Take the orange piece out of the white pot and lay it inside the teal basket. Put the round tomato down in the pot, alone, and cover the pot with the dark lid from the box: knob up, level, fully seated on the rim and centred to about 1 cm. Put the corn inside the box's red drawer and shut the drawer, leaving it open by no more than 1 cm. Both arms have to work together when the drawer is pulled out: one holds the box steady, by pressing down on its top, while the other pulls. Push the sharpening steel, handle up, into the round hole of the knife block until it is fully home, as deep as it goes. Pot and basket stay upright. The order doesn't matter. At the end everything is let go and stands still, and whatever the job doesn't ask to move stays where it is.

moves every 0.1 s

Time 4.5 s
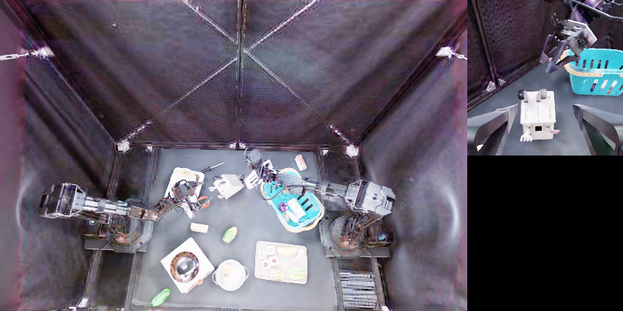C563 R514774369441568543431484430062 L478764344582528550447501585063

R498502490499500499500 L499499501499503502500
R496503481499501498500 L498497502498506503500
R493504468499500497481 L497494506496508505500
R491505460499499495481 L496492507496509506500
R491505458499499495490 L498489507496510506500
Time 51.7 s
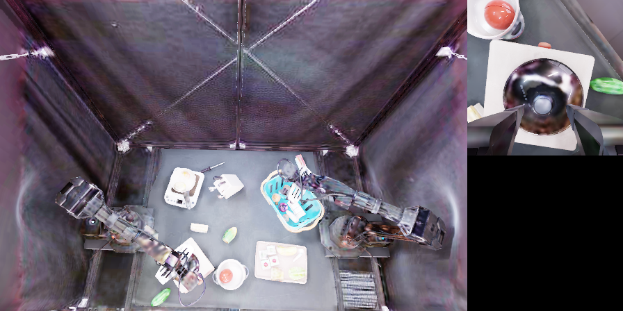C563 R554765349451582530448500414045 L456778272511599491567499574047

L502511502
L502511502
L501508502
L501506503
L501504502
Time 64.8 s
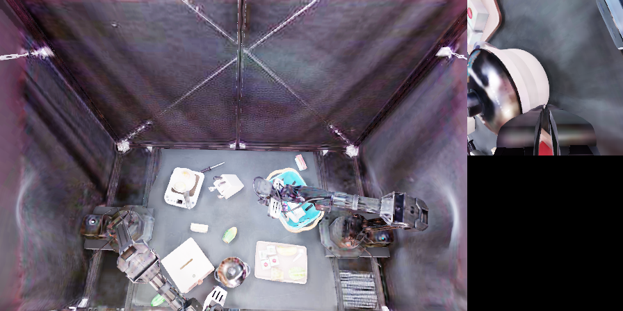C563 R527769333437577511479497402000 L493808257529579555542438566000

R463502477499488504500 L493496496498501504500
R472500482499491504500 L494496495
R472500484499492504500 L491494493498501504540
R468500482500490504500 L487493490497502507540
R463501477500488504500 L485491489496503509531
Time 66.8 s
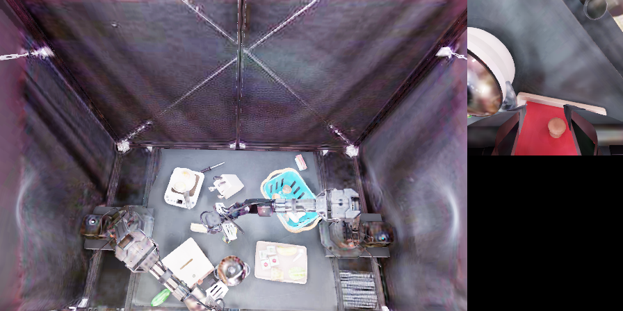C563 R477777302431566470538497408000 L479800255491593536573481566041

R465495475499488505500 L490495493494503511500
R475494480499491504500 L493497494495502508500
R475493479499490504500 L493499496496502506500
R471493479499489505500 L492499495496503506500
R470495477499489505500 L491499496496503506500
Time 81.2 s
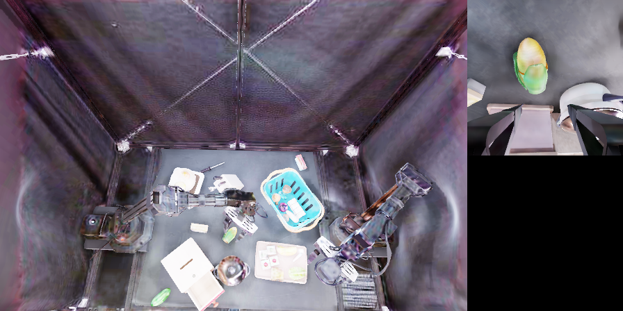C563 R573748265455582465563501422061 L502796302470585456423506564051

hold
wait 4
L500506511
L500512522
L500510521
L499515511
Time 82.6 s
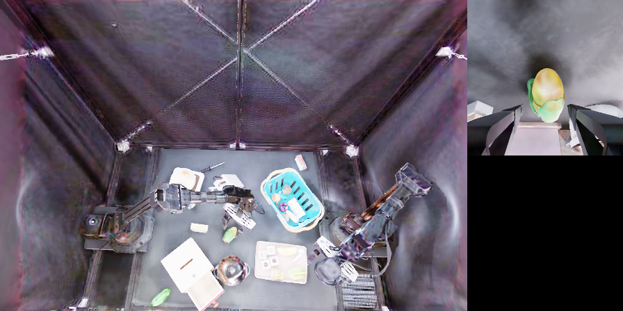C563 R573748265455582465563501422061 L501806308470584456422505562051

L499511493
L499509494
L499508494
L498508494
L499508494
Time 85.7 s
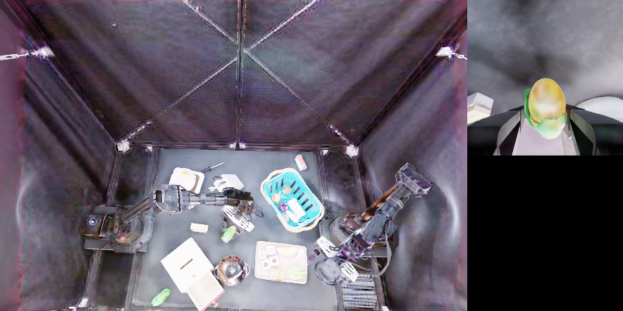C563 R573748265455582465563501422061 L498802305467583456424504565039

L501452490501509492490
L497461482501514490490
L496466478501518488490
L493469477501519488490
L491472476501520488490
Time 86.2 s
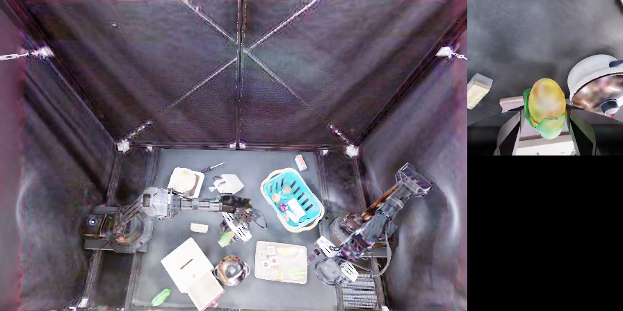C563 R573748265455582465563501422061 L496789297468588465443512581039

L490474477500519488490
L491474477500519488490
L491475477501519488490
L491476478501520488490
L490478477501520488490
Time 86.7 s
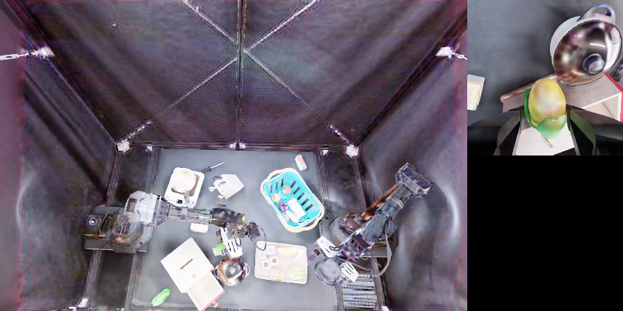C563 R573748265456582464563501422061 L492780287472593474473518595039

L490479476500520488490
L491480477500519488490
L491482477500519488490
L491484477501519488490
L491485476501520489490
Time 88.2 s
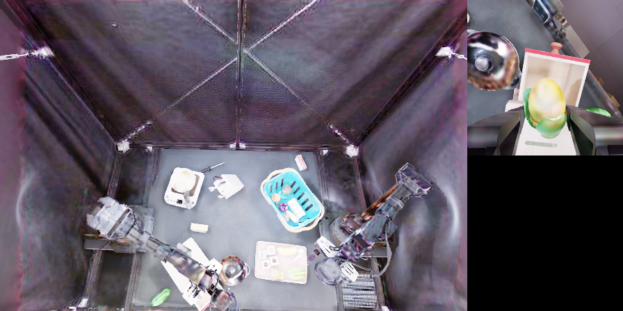C563 R573748265456582464563501422061 L478771256502599490566507574039

L496509484499513492490
L496515487500510493490
L498524492500507495490
L500530495499504496490
L501536497499502497490
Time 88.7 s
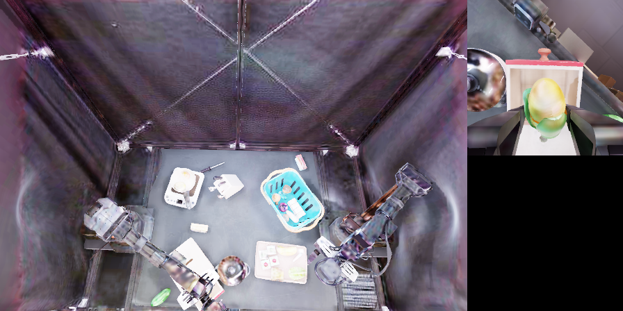C563 R573748265456582464563501422061 L476780252508599489576502565039

L501539499
L501531499
L501526499
L501525499
L501523499
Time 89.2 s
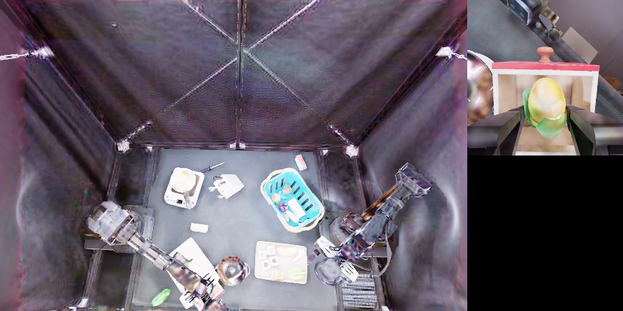C563 R573748265456582464563501422061 L477792251508599489576501565039

L500520499
L500517499
L500511499
L500510500
L501510500
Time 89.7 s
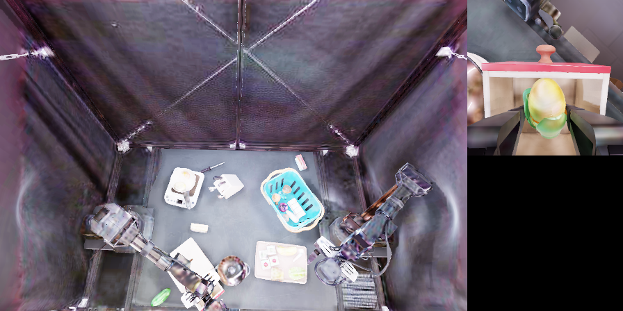C563 R573748265456582464563501422061 L477797251509599489576501565039

L501511499
L500512499
L500512500
L500509500
L500506499
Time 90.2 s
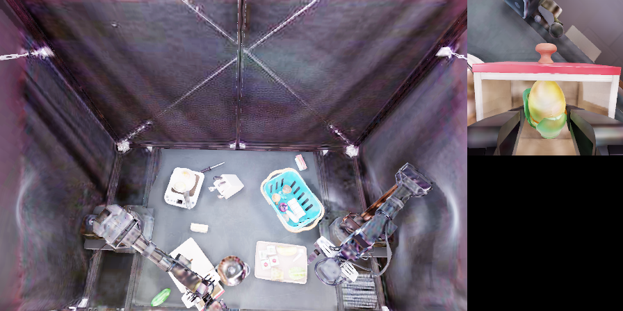C563 R573748265456582464563501422061 L477800251509599489576501565039

L500504500
L500503499
L500503499
L500503500
L500502500
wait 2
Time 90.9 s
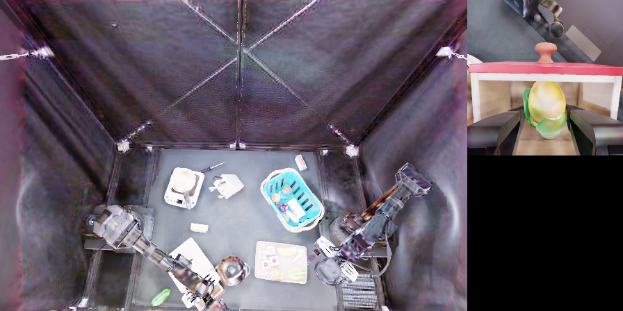C563 R573748265456582464563501422061 L477801251508599489576501565039

hold
hold
L500500500500500500514
L500500500500500500509
L500500500500500500507
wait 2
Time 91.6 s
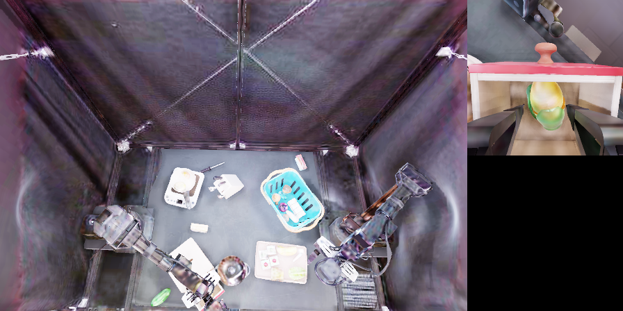C563 R573748265456582464563501422061 L477801251508599489576501565048

hold
L500488500
L500477500
L504458497
L508441493499500498500
L516447484501500500460
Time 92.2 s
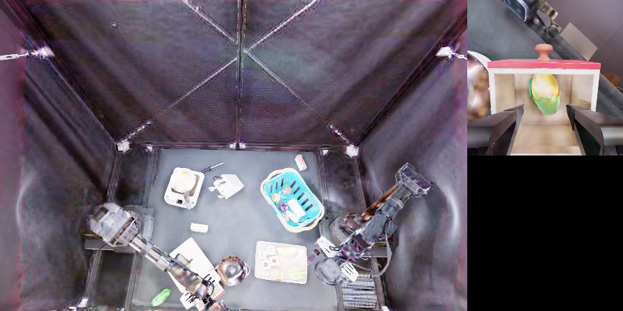C563 R573748265456582464563501422061 L477790251506599491577502564041

L522459476503500501460
L518476479503500501473
L520489476504500502492
L524495472505500503500
L526498470506500503500
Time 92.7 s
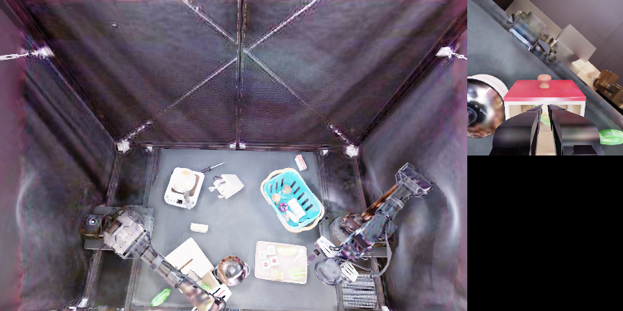C563 R573748265456582464563501422061 L486784240501600498577501563004

L523506473506500504500
L522513475507500505500
L515523484508500505500
L508530493507500504500
L504520497504499502500
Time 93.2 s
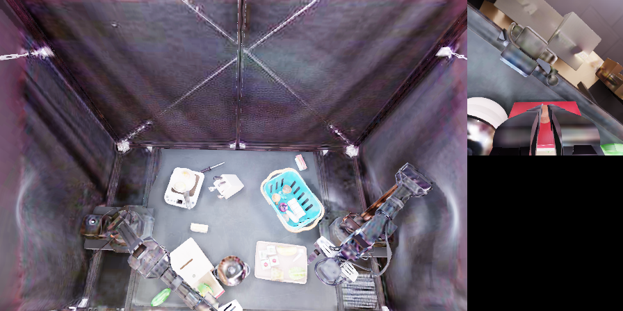C563 R573748265456582464563501422061 L491795233492599509579501562004

L501517501504499502500
L498517505505499502500
L494511510504499502500
L490503514503498502500
L487497518503499501500
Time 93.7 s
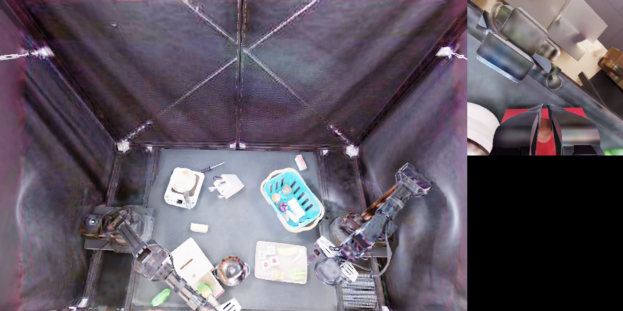C563 R573748265456582464563501422061 L488805237486598517579501562004

L486488521502499500500
L486484523502498499500
L485484524502498500500
L484486525
L486487525501498500500
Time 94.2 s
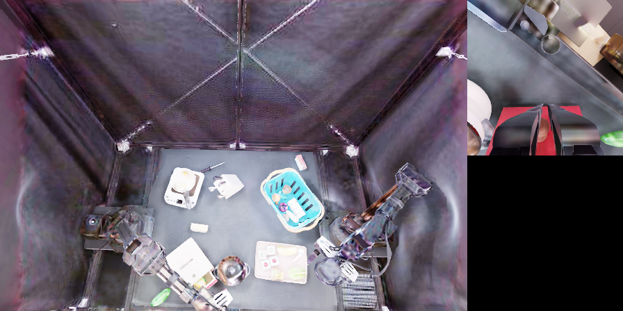C563 R573748265456582464563501422061 L479805246483596521579501562004

L492488519
L494488516501498499500
L495488516501499499500
L495488515
L497488513500498499500
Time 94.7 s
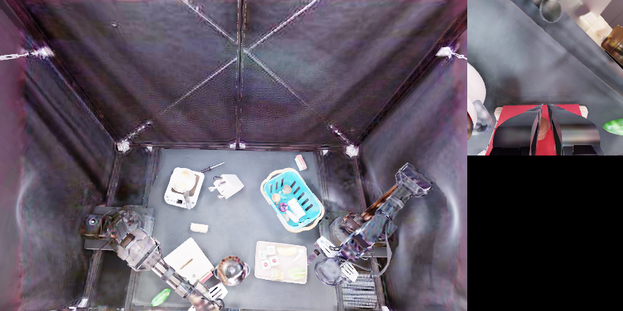C563 R573748265456582464563501422061 L475804251481595523579501562004

L498489512
L499489511500498499500
L499489511
L499489511500499499500
L500490510
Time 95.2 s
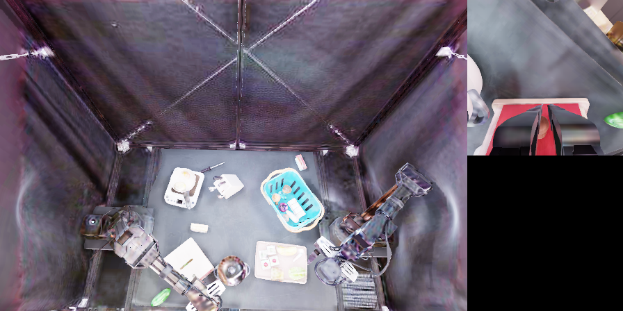C563 R573748265456582464563501422061 L473804254480595524579501562004

L502490507
L503490506
L503490505
L504491505
L504490504
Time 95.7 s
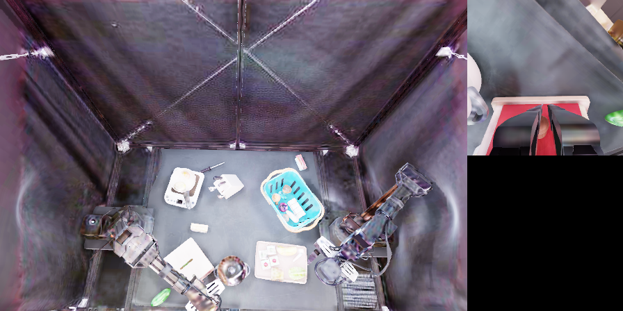C563 R573748265456582464563501422061 L472804255480595524579501562004

L504490504
L503492504
L502496502
hold
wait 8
L505491493
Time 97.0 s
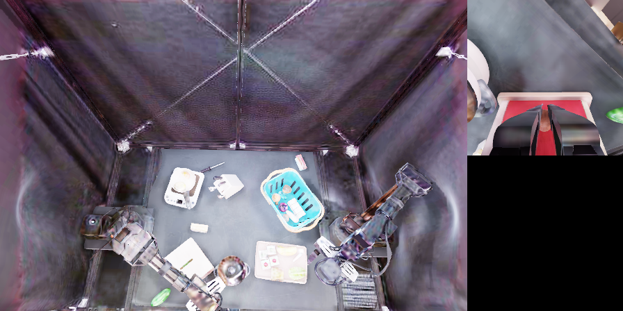C563 R573748265456582464563501422061 L473801256481595524578500563004

L511483487
L519471477
L523466469
L519466481500497499518
L513468495500494498518
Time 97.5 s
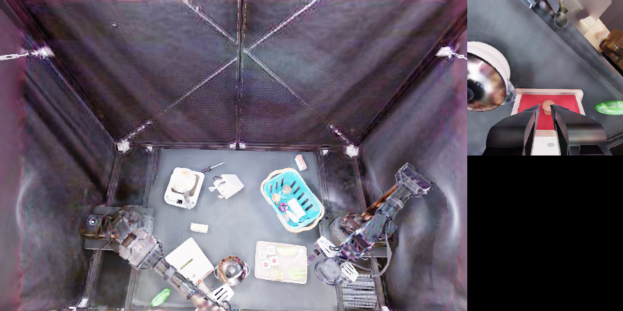C563 R573748265456582464563501422061 L481786249482596523576499565015

L506476514499492497510
L502482528498490497500
L500482536497489495500
L498483537497488495500
L496486536497489495500
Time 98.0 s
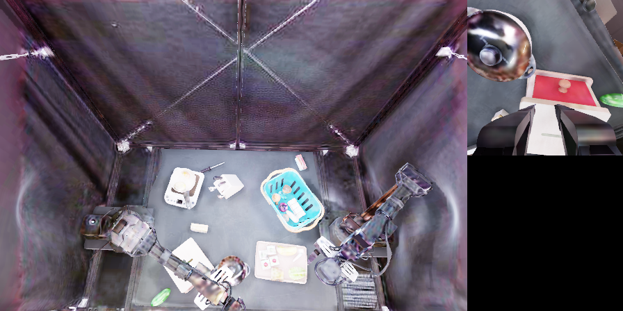C563 R573748265456582464563501422061 L482778262484597518566497575021

L495487536498489496500
L496492524499493497500
L497492524498492497500
L496491528498492497500
L496488535498489496500
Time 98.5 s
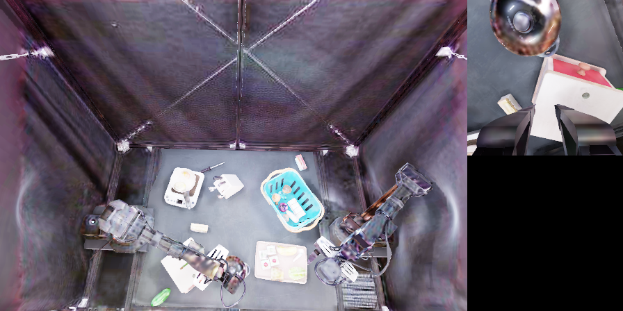C563 R573748265456582464563501422061 L480772276487598513555496583021

L497493526499492497500
L497494526499492497500
L496495528498492497500
L496493536498489497500
L498496525498492498500
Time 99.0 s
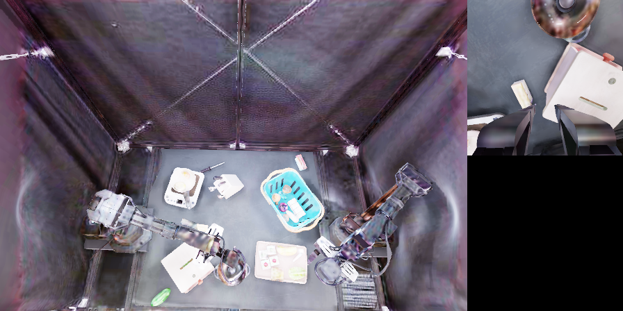C563 R573748265456582464563501422061 L479767291491599509543496590021

L498498525499493498500
L497500528498492497500
L497498535498490497500
L497500540498489497500
L497502539498490496500
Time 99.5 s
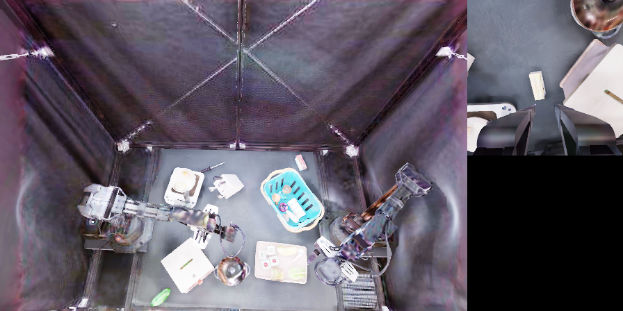C563 R573748265456582464563501422061 L477765306495600506529496596021

L497503537498490496500
L497506537497490497500
L497508538497490497500
L497509537498490497500
L497511537498490497500
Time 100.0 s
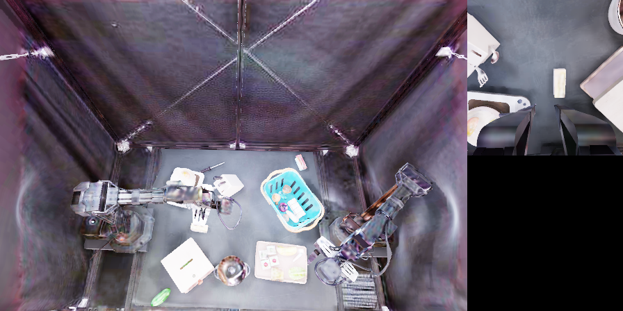C563 R573748265456582464563501422061 L475765323501600502513497599021

L497513537497490497500
L498513537497490497500
L498515537497490497500
L498518536497490497500
L498520537497490497500
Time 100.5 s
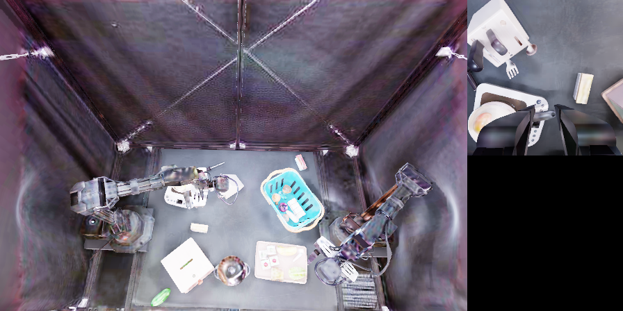C563 R573748265456582464563501422061 L473769341508600500497500600021

L498522537497490497500
L498525536497490498500
L499527536497490498500
L500522523497493499500
L499522524497493499500
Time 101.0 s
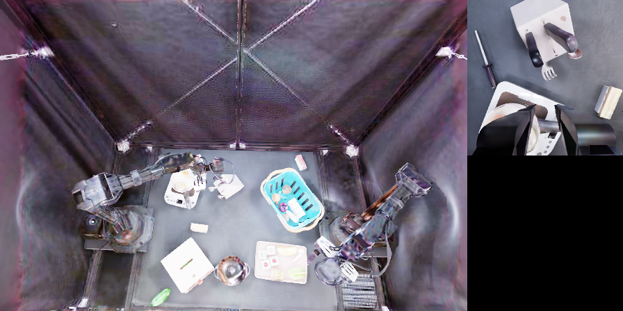C563 R573748265456582464563501422061 L472775356514599499482503598021

L499524527497493499500
L498527535496491498500
L499522525497493499500
L500522525497493498500
L501523528497493498500
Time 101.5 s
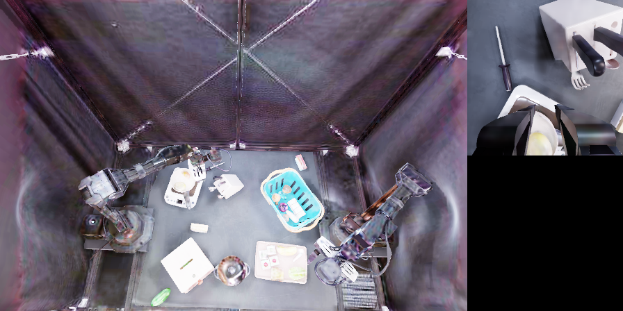C563 R573748265456582464563501422061 L470781368518598498471507596021

L500526535497491497500
L501519527498493498500
L503519527498493497500
L504522529498493497500
L502524532497492497500
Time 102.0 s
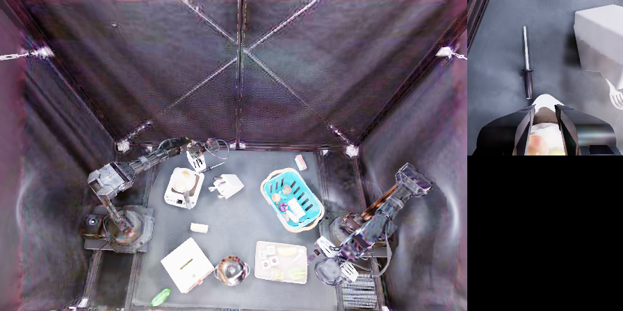C563 R573748265456582464563501422061 L469789381522598498460511591021

L502517523498494498500
L505520513499497498500
L507523507
L507525505
L505524503498499500500
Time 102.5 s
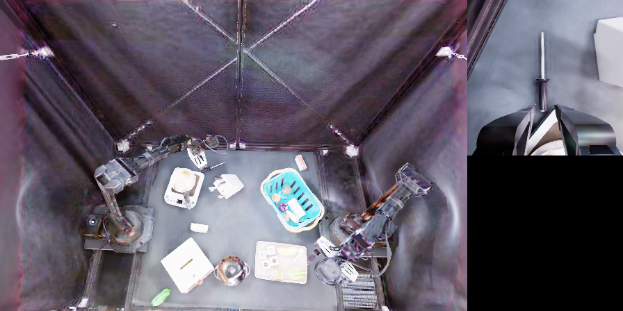C563 R573748265456582464563501422061 L469795387525597499456512589021

L503522501
L502519499
L502519498
L501519497
L502519497
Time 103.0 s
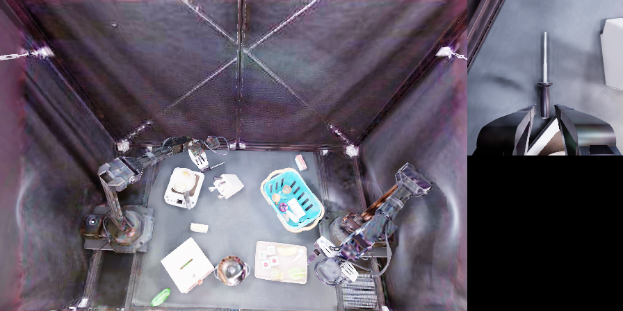C563 R573748265456582464563501422061 L470799387525597499456513589021

L502518496
L502516496
L502513496
L502511496
L502511496
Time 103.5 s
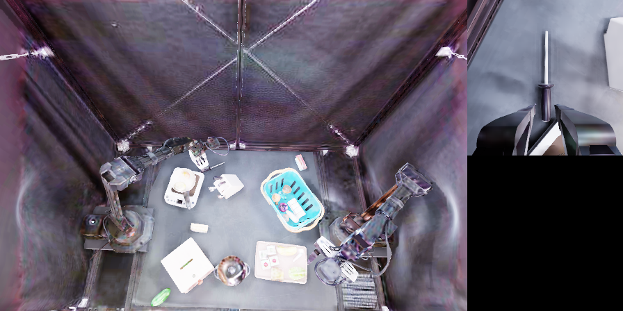C563 R573748265456582464563501422061 L470801387525597499455513589021

L501511495
L501508496
L501504498
L501502498
hold
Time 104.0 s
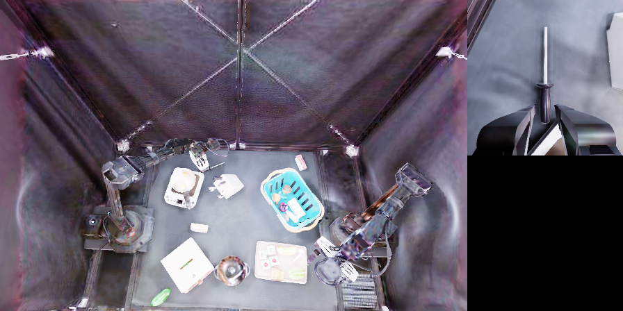C563 R573748265456582464563501422061 L470803387524597498455513588021

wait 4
L501506501
L502512501
L502514501
L502513500
L502511500
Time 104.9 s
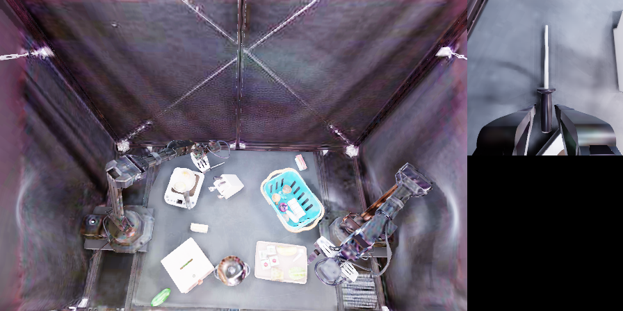C563 R573748265456582464563501422061 L471808387524597498456513589021

L502509499
L501509499
L501506499
L501506499
L501506499
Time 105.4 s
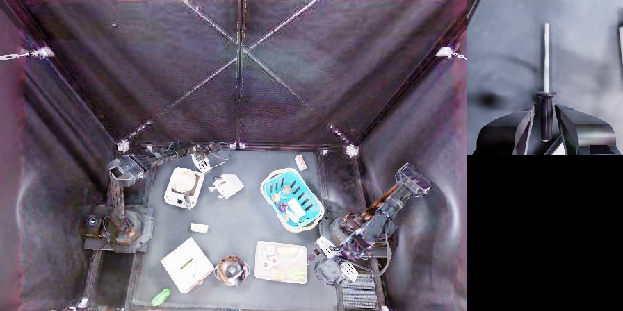C563 R573748265456582464563501422061 L472811387524597498456513589021

L500505499
hold
hold
hold
hold
L500500500500500500479
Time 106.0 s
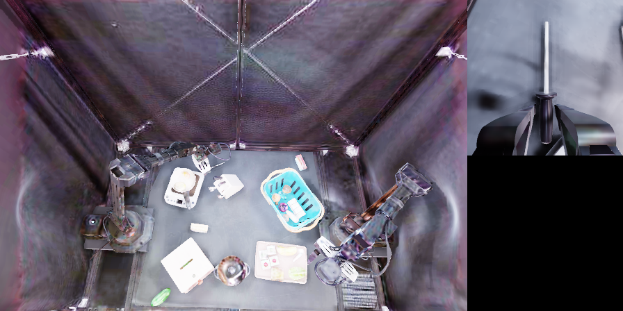C563 R573748265456582464563501422061 L472812387524597497456514589016

L500500500500500500479
L500500500500500500489
L500500500500500500489
L500500500500500500489
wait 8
L502500504500503500490
L504500508500507500490
